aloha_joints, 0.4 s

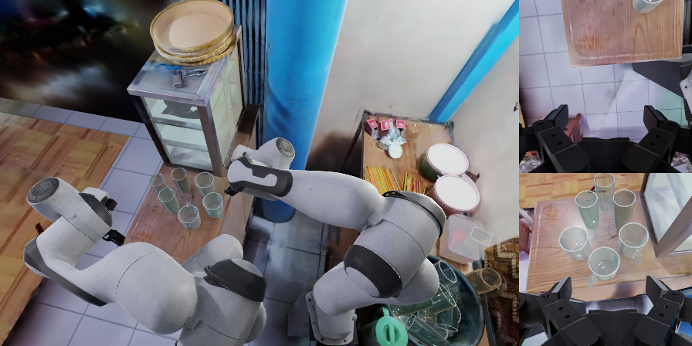R joints 35 -14 12 -147 54 155 -118, 346 178 286, 11 56 -82, 96 -26 -5, 83. L joints 45 -46 26 -153 19 110 27, 91 538 335, 2 2 -100, -26 -97 -2, 85. Camera -199 47 1207, 54 3 -84, 5 -100 0
[0.791, -0.797, 0.449, -2.663, 0.328, 1.927, 0.478, 1.00, 0.607, -0.238, 0.215, -2.564, 0.950, 2.699, -2.055, 0.98]

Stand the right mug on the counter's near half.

[0.791, -0.797, 0.449, -2.663, 0.328, 1.927, 0.478, 1.00, 0.618, -0.235, 0.205, -2.566, 0.989, 2.710, -2.096, 1.00]
